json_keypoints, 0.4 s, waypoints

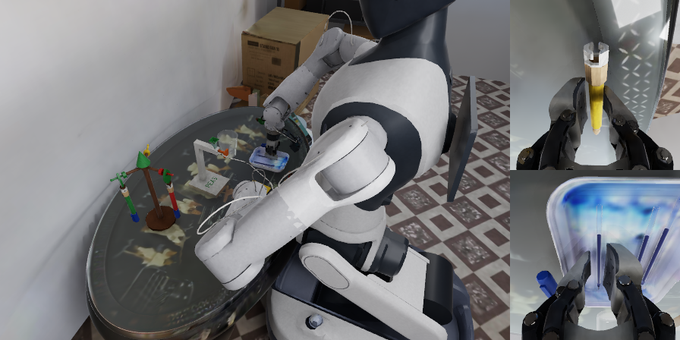R 387 -289 14, 1 0 -100, -13 99 0, 13. L 249 165 15, 0 0 -100, -93 38 0, 16. Camera -47 700 958, 34 -64 -69, -89 -47 0
{"right": {"points": [385.9, -289.2, 133.8, 388.9, -305.3, 13.8, 384.5, -272.8, 13.8]}, "left": {"points": [248.6, 164.4, 134.8, 232.4, 171.5, 14.7, 265.7, 158.0, 14.8]}}

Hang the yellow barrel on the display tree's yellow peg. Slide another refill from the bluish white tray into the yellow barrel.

{"right": {"points": [386.3, -288.1, 133.0, 388.8, -302.5, 12.9, 384.8, -272.8, 13.0]}, "left": {"points": [248.0, 162.8, 134.9, 239.3, 167.0, 14.9, 257.8, 159.5, 14.9]}}
